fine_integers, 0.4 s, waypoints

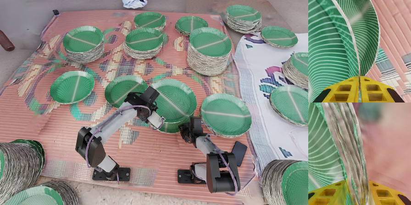R 266 -159 40, 55 34 -76, -67 -37 -65, 23. L 270 22 194, 29 -24 -93, -70 61 -38, 2. Camera -185 -5 982, 57 2 -82, 3 -100 0
26556,-15929,3996,-21451,12570,-4355,2325,27017,2155,19370,-12202,26608,-5111,186

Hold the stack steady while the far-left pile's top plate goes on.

26556,-15917,4002,-21452,12559,-4351,2206,27369,1771,19378,-12503,26563,-5168,0
